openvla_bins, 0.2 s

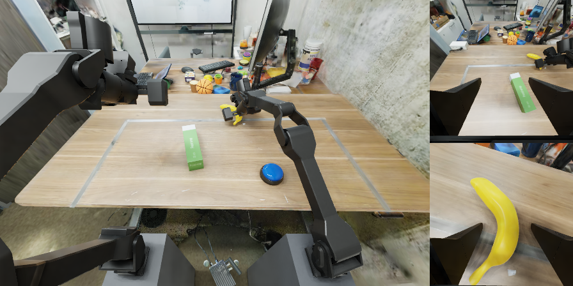R 124 -152 865, -9 7 99, 96 -27 11, 86. L -207 -132 469, 4 -15 99, 100 1 -4, 86. Camera 545, -1 -69 -73

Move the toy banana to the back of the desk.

128 128 128 128 128 129 255 128 128 128 128 128 128 255
